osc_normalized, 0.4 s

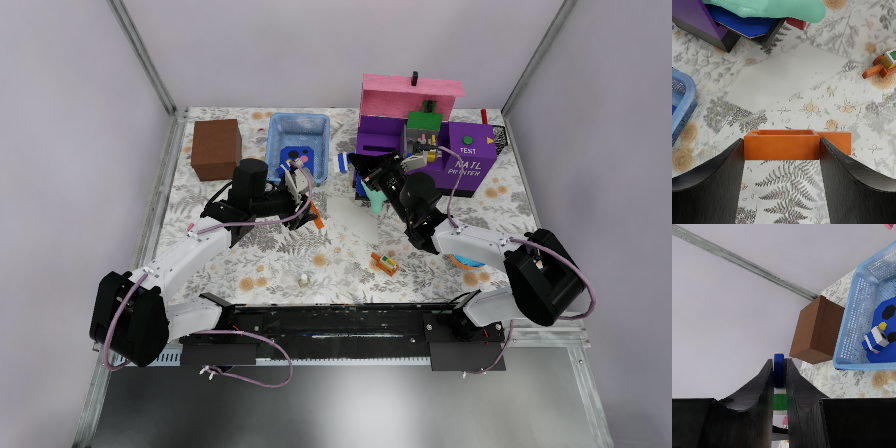R 343 -26 269, 88 47 10, 30 -37 -88, 7. L 263 85 176, 40 -81 -43, -91 -42 -5, 55. Camera -193 41 940, 47 -2 -88, -1 -100 2

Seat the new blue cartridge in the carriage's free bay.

[0.020, -0.048, 0.071, 0.043, -0.045, -0.054, 1.00, -0.023, 0.035, -0.062, 0.038, 0.053, 0.023, 0.72]
